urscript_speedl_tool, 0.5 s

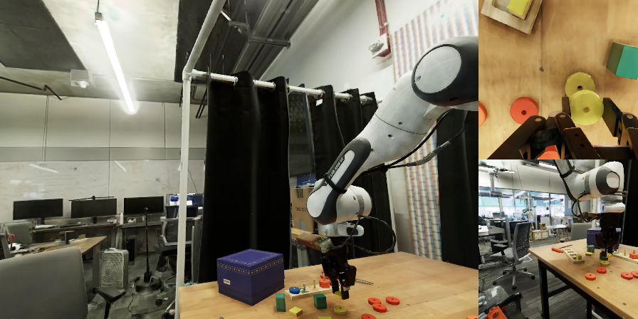R 291 316 760, 0 100 -1, -28 1 96, 35. Camera 369, 1 -14 99, 100 5 0

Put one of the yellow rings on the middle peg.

speedl(in_tool([-0.018, 0.144, -0.040, 0.00, 0.00, 0.00]), a=5)
rq_move(255)
